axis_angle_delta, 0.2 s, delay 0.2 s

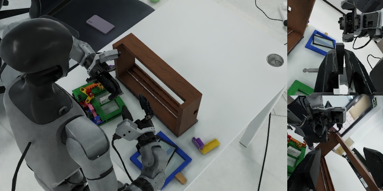R 200 -79 189, 43 89 16, 56 -40 72, 65. L 206 -3 167, -9 -98 -17, -85 -2 52, 12. Camera -168 -475 1054, 40 38 -84, 69 -72 0

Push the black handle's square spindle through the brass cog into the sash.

right position: -1.2 0.6 -2.7; rotation: -0.30 -0.63 0.72 3.4; gripper: 6.6
left position: 0.4 -1.4 0.5; rotation: -0.68 0.24 0.69 4.5; gripper: 0.0
